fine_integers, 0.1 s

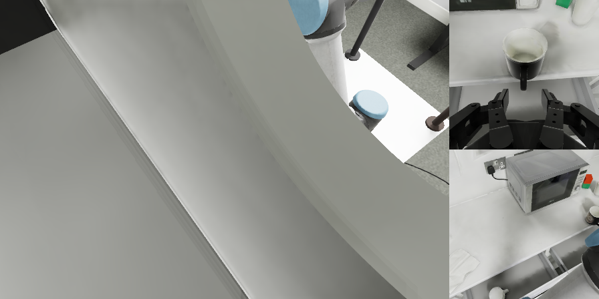R 315 -633 117, 65 -6 -76, -9 -100 0, 45. Camera 741 184 1037, -28 -37 -89, -80 60 0
31477,-63295,11654,29112,-1248,10827,4526

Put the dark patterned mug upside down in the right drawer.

32090,-63271,9706,27894,-1329,13324,4544
